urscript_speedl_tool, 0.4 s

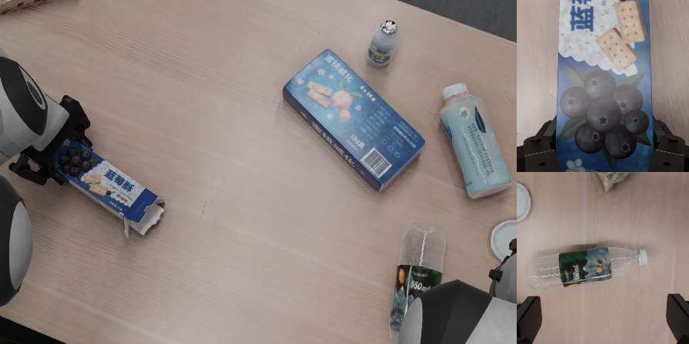R 265 949 84, -1 100 -2, -33 -2 -95, 85. L -283 1223 336, 29 94 -20, -56 0 -83, 50. Camera 1252, 0 97 25, 100 0 0

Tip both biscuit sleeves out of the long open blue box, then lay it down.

speedl(in_tool([0.000, 0.000, 0.000, 0.00, 0.00, 0.00]), a=5) # right
rq_move(0) # right
speedl(in_tool([0.078, -0.014, -0.112, 0.00, -0.01, 0.00]), a=5) # left
rq_move(224) # left
